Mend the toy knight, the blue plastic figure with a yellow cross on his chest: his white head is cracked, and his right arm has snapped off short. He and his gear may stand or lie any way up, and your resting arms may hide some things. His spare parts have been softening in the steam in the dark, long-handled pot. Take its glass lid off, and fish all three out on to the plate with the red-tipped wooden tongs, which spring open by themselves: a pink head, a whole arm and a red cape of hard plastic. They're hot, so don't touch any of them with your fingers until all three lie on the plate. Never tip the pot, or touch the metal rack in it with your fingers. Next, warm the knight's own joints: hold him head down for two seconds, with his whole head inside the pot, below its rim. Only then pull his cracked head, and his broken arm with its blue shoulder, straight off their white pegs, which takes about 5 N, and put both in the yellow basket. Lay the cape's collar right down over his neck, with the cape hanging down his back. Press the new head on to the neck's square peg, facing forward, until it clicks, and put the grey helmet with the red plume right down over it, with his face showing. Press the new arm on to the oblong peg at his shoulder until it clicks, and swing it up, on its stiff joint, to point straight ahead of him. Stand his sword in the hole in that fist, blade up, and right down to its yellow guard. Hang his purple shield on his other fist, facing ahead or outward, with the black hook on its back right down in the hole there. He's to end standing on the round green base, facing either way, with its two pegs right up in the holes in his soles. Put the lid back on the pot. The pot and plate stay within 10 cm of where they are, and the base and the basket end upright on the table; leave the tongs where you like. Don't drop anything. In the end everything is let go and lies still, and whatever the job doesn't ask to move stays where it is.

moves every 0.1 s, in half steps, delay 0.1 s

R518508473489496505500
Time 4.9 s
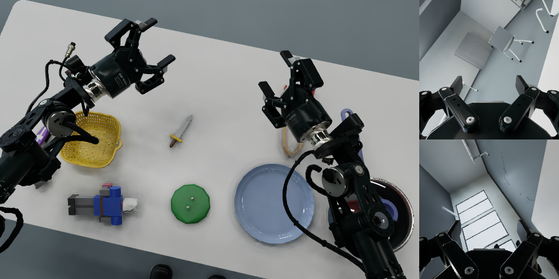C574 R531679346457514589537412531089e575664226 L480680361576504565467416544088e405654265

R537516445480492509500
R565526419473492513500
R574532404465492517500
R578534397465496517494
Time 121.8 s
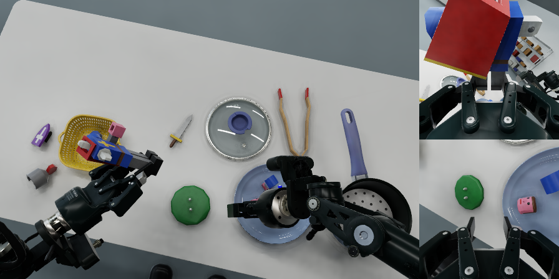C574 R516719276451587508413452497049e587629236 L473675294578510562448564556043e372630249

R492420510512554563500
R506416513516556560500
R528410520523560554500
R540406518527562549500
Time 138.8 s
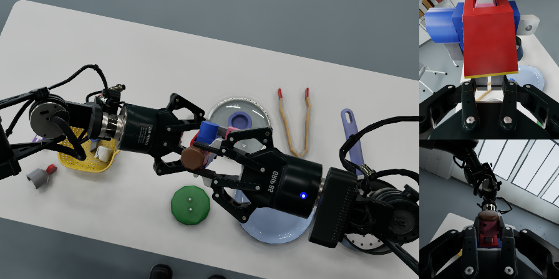C574 R493631285405509531476544414032e596608221 L504665299590543495526455585043e397611271

R501506502 L503494497
R501506502 L503494497
R501506502 L503494497
R501506502 L502494499
R501506502 L502494499
R501506502 L501494498
R501506502 L502494499
R501506502 L502494499
R501506502 L502494499
R500500500498500499490 L502494499
R499496498496500499490 L502494499
R502504501 L502496499
R503516505
R504522507
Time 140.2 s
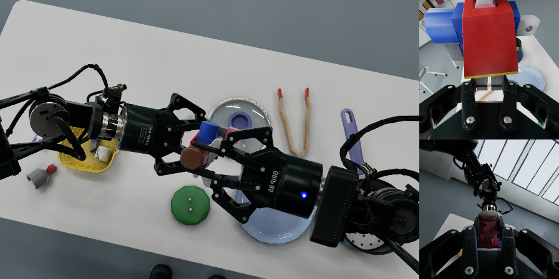C574 R493630285405509530476543413032e596608221 L505664298590542495526454585043e397611271

R505526511
R507530513
R509532512
R509536512497502495490
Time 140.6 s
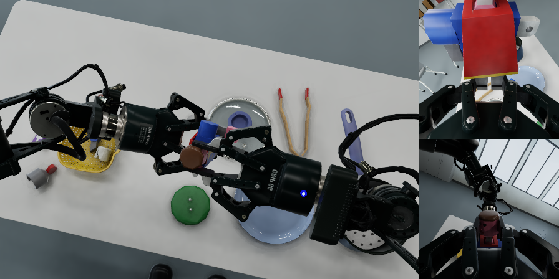C574 R493631285405507529476544413032e596610222 L504665299590543495526455585043e397611271

R512540513495502495490e502522506 L503496497
R512538513495504495490e503522503 L503494497
R512536513494506493490 L505492497
R512534513494506491490 L505490497
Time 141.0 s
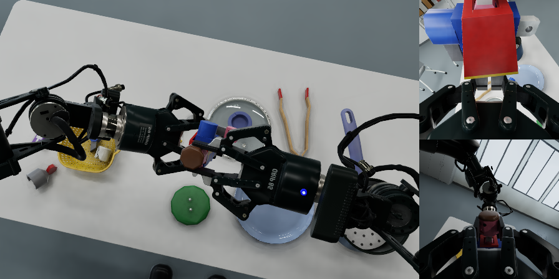C574 R493631285404505528477544413032e596612223 L504666299590544496526455585043e397611271

R511534511494504491490 L505490495
R511534511494504491490 L507490494
R509534512494504491490 L507490494
R509532512494506493490 L507488494
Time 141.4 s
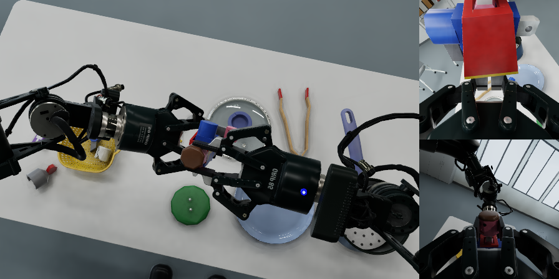C574 R493632286404505528477544413032e596612223 L504666299590544496526455585043e397611271

R511532511494506493490 L507488494
R511532511494504491490 L507488494
R511532511494504491490 L507488494
R511532511494506491490 L507488494
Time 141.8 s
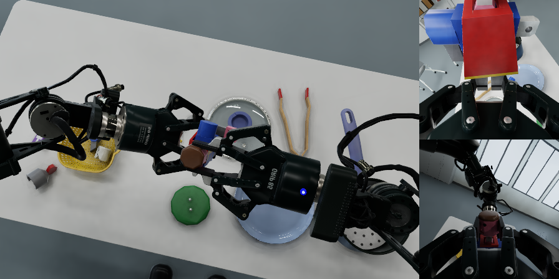C574 R493632286404505528477544413032e596612223 L504666299590544496526455585043e397611271

R511532511494506493490 L507488494
R511532511496504493490 L507488494
R511532511496504493490 L507488494
R511532511494504491490 L507488494
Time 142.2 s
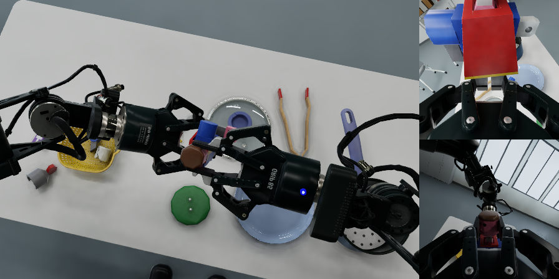C574 R493632286404505528477544413032e596612223 L504666299590544496526455585043e397611271

R511530511494504491490 L507488494
R511530511494506491490 L507488494
R509530512494506493490 L507488494
R511530511496504493490 L507488494
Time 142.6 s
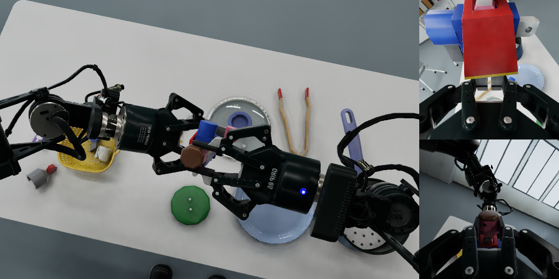C574 R493632286404506528477544413032e596612223 L504666299590544496526455585043e397611271

R511530511496504493490 L507488494
R511530511496504493490 L507488494
R511530511494504493490 L507488494
R511530511494506493490 L507488494
R509530512494506493490 L507488494
R511530510494504493490 L507488494
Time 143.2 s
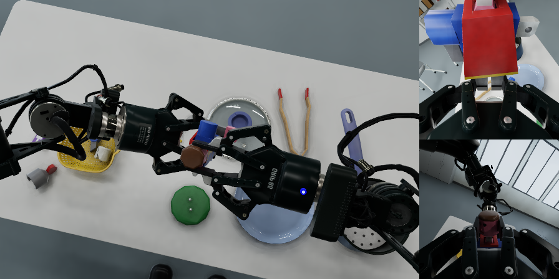C574 R493632286404506528477544413032e596612223 L504666299590544496526455585043e397611271

R511530510496504493490 L507488494
R511530511496504493490 L507488494
R508524508494504493490 L507488494
R507516504494504493490 L507488494
R507510502496504493490 L507488494
R504504499497504495490 L507488494
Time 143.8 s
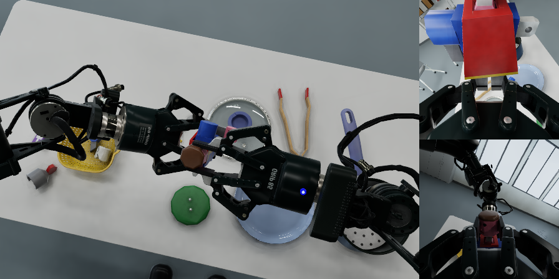C574 R493632286404507529477543413032e596612222 L504666299590544496526455585043e397611271

R504506501497504495490 L505488497
R503508503 L505492497
R503510503 L504494499
R503510503 L504494499
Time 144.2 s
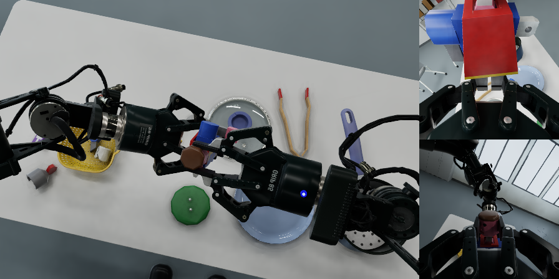C574 R493631285405508530476543413032e596611221 L504665299590543495526455585043e397611271

R503510503 L503494497
R503512503 L503494497
R503512503 L503496497
R503512503 L504496499
R503512503 L504496499
R503512503 L503496497
R503512503 L501496498
R503512503 L502496499
R503512503 L504496499
R502504501 L503496497
R501498498497504495490 L501496498
R502506501497504495490 L502496499
R504516507
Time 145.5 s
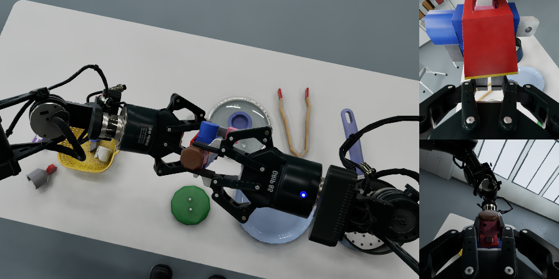C574 R493631285405510531476542413032e597610221 L505665298590543495526454585043e397611271

R505524511
R507528511
R509532510
R509534512 L501500496
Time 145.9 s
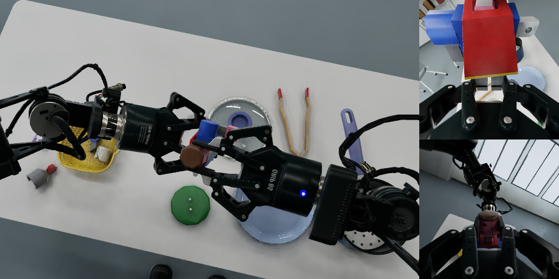C574 R493631285405508531476543413032e596610221 L504665299590543495526454585043e397611271

R510538514497502495490 L501498496
R512542515495502495490 L503496495
R512542513494504493490 L505494495
R512540513494506493490 L505492495
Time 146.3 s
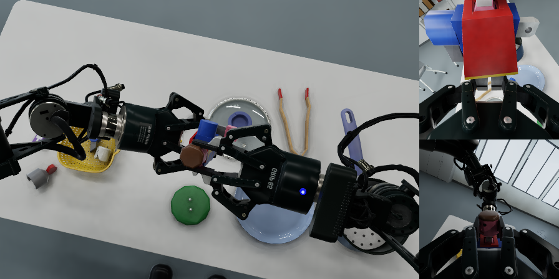C574 R493632286405507529477544413032e596611222 L504666299590544496526455585043e397611271

R514538513494506493490 L506490492
R513538511494504491490 L506490492
R513538511494504491490 L506490492
R511536511494504491490 L506490492
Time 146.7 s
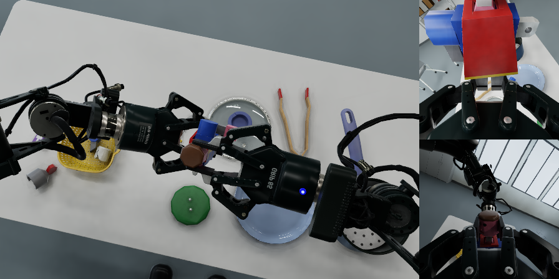C574 R493632286405506529476544413032e596612223 L504666300590544496526455585043e397611271

R511536511494506491490 L506490492
R511536511494506491490 L506490492
R513536511494504491490 L506490492
R513536511494504491490 L506490492
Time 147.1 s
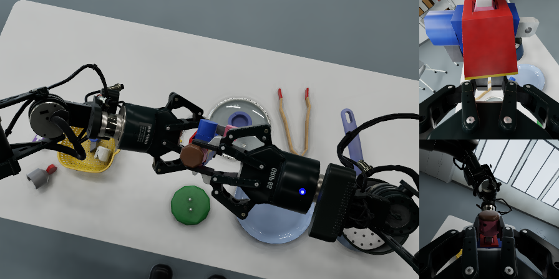C574 R493632286405506529476544413032e596612223 L504666300590544496526455585043e397611271

R513534511494506491490 L506488492
R511534511494506493490 L508488492
R511534511494506493490 L508488492
R511534511494504491490 L508488492
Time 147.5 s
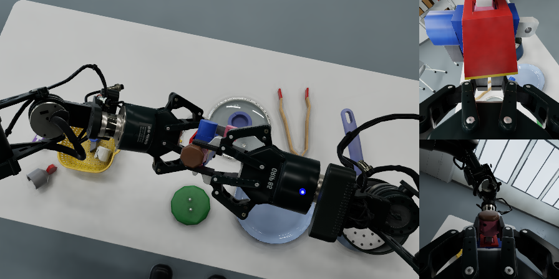C574 R493632286405506530476544413032e596612223 L504666300590544496526455585043e397611271

R511534511494504491490 L508488492
R511534511494504491490 L506488492
R511534511494504493490 L506488492
R511534511494504493490 L506488492
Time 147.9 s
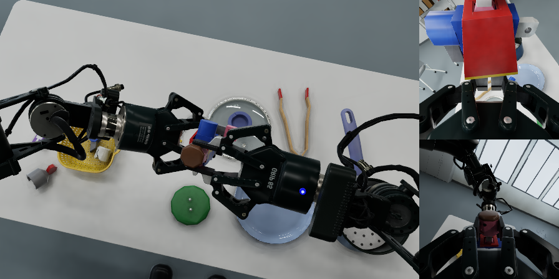C574 R493632286405507529476544413032e596612223 L504666300590544496526455585043e397611271

R511534511494506493490 L508488492
R511534511494506491490 L508488492
R513534511494504491490 L506488492
R513534509494504491490 L506488492
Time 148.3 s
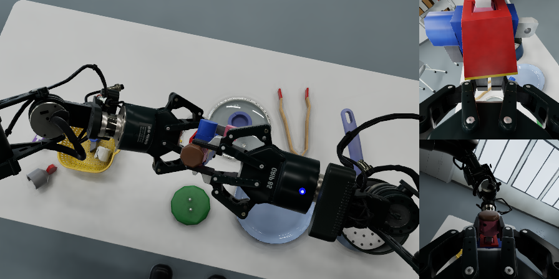C574 R493632286405506529476544413032e596612223 L504666300590544496526455585043e397611271

R511534511494506491490 L508488492
R511532511494506491490 L508488492
R513532511494504491490 L506488492
R513532509494504493490 L506488492
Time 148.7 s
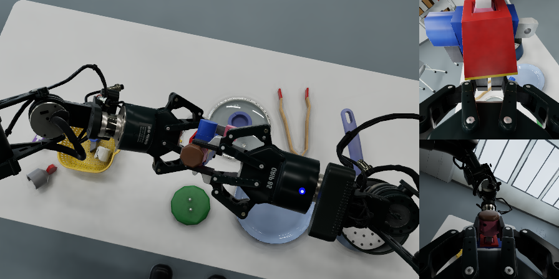C574 R493632286405507530476543413032e596612223 L504666300590544496526455585043e397611271

R513532511494504493490 L508488492
R511532511494506493490 L508488492
R510526508494506493490 L506488492
R509518504494504493490 L506488492
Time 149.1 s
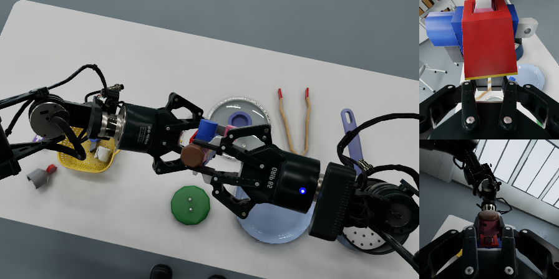C574 R493632286405507530476543413032e596612223 L504666300590544496526455585043e397611271

R507512502496504493490 L508488492
R504506501496504493490 L507488494
R504506501497502495490 L507488494
R504510501 L505492495
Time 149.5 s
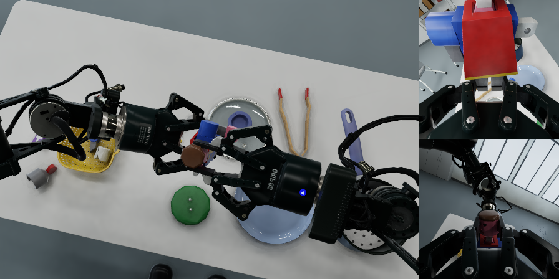C574 R494632286405509531476542413032e596611222 L504666299590543496526455585043e397611271

R503512503 L503494497
R503512503 L503494497
R503512503 L503494497
R503512503 L503494497
R503512503 L503494497
R503512503 L503494497
R503512503 L503494497
R503512503 L503494497
R503512503 L503494497
R503512503 L503494497
R503512503 L503494497
R502506501 L503494497
R502502499 L503494497
R499496496 L501496498
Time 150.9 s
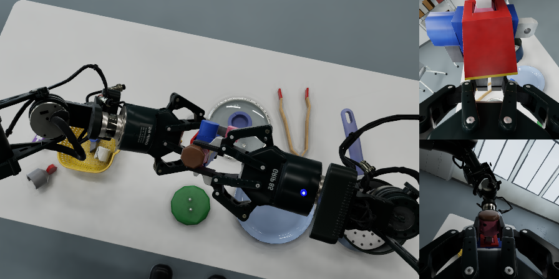C574 R494631286405509531476542413032e596610221 L504665299590543495526455585043e397611271

R498492494
R498494492501500496490 L499502498503504503490
R497498490505498497490 L498506501505506505490
R498502486509494496490 L499506502512512507490
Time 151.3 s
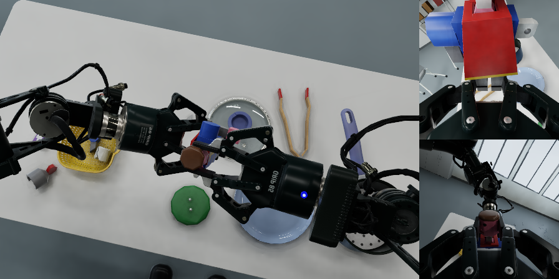C574 R493630285406511531476543413032e597609220 L505664298590543494528453584043e397610271

R497506482511492493490 L499508502517516508490e520480507
R497510480513492493490 L497508503521520509490e527476507
R494512477514490490490 L497508503524522512490
R494514479513492488490 L497510505526524512490
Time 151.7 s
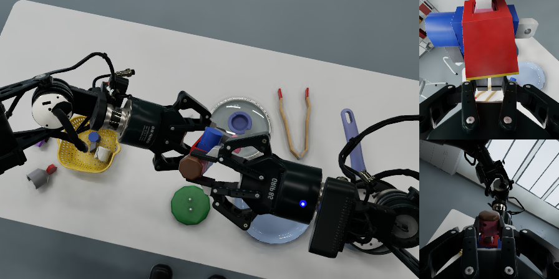C574 R493631281405513527483551416032e597609220 L505663297587547487541445573043e401607272

R492516477515492486490 L497508505526524512490
R491516480513492486490 L495510505524522512490
R492514484511494487490 L496508507521518511490e532472502
R493512487508496490490 L496510509517512508490e529470501
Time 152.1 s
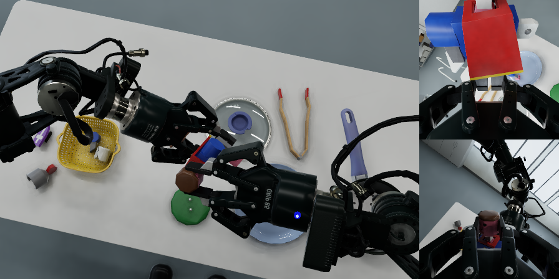C574 R492634278405519524492560420032e597608219 L505663297581556481556436553043e406604273

R493510489508496492490 L497508511515510509490
R493510489508496490490 L496508509515512509490
R491510488506496490490 L496508509514510507490
R491508488506496492490 L495510512512508505490e524478498
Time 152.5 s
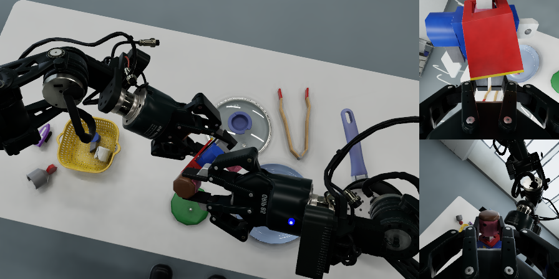C574 R491637276406524524497564423032e597607219 L505663297576561479564434539043e411600273

R488504487505496495490 L493510514512506505490e526474495
R489502489503496495490 L492512517508500508490
R491498490 L491512515503496505490
R493496489 L493512514501494504490
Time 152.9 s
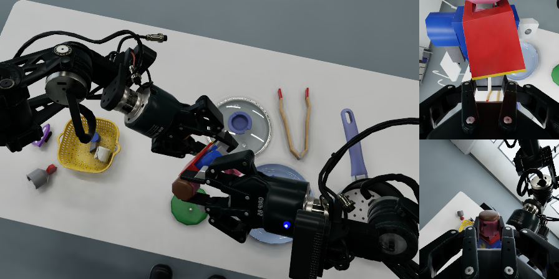C574 R490638276407528525500566425032e596606219 L505663296574563477567433531043e414596273

R493496489 L493512514501494504490
R494496491 L494512516501494504490
R494496491 L494512516501494502490
R494496491 L493510514
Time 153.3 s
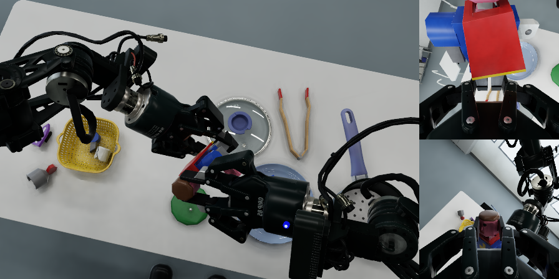C574 R490638276407528524500566425032e596606219 L506663297574563478567433532043e414596273

R494496491 L494508510
R497498497 L495504505
L497502503
hold
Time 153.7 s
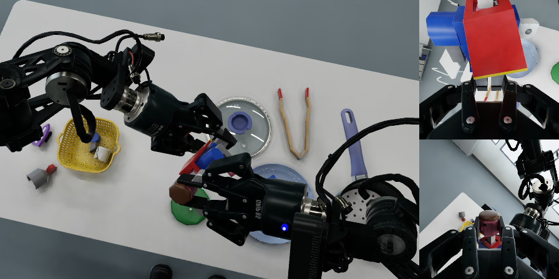C574 R489638274407528523501566425032e596606220 L505664298574564479567433533043e414596273

hold
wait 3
R498496501502500501490
R496492501504500501490
R499500504
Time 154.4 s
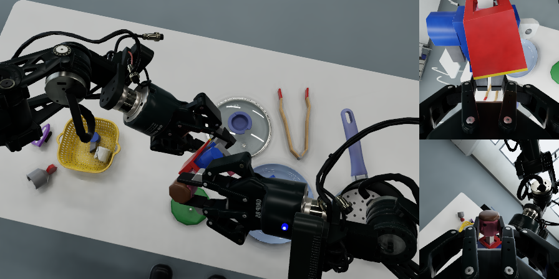C574 R489637275407527523501567426032e596606220 L505664298574564480567433533043e414596273

R504510509
R508516514
R507516513
R507514513
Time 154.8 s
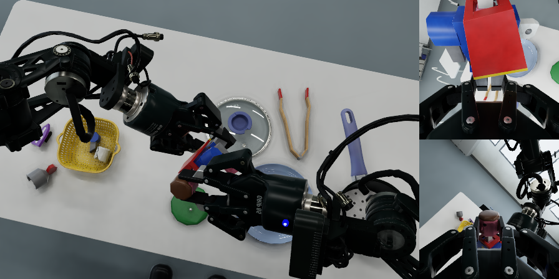C574 R490638276406527523501568427032e596607221 L505664298574564480567433533043e414596273

R507512511
R508516514
R508514514
R507512513
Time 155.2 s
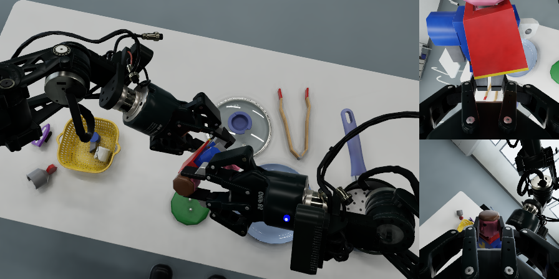C574 R491640278406527523502568427032e596607221 L504664299574564480567433533043e414596273

R506508507
R503504505
R503504505
R503504505
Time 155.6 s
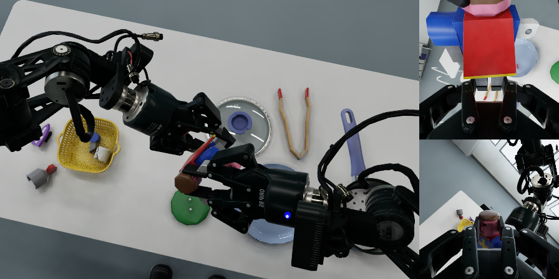C574 R491641279406527523501568426032e595608222 L504664299574564480567433533043e414596273

R503504505
R503504505
R503504503
R503504503
R503504503
R503504503
R503504503
R503504503
R503504503
R503504503
R503504503
R503504503500500500514
R503504503500500500512
R503504503500502500510
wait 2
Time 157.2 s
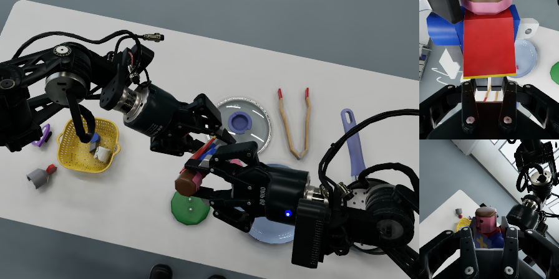C574 R491641280407527524501568426043e596608222 L505664298574564479567433533043e414596273

hold
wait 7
R527492493 L481498522519496508490
R555484488 L461494541537490513490
R587492492490512494500 L444484560552486515490
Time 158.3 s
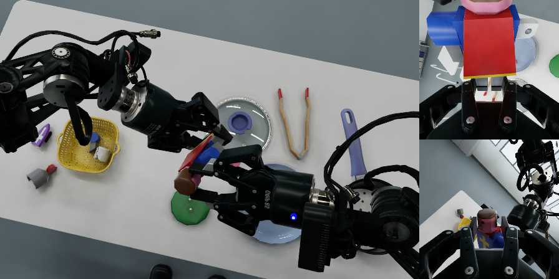C574 R495641278406527522502568426043e597608219 L502665301572568487569433528043e412594271

R604504495482522486500 L435480569560484517490
R601538508465540476500 L433478569563484519490
R591568522453556469500 L434478565560484517490
R570586523447558464500 L449484549547488512490
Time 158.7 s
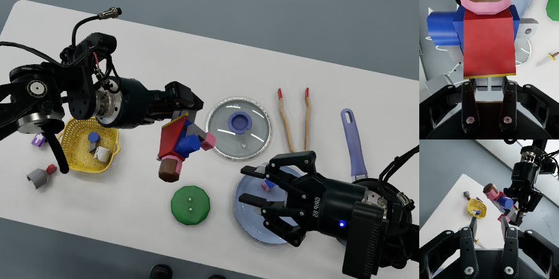C574 R514647278417544535492552415043e601605207 L489662316561574526576435508043e405586264

R558592524447556464500 L462490535534492510490
R540604525448554466500 L481496515518496506490
R530614527447554464500 L494498502
R524624527447552464500
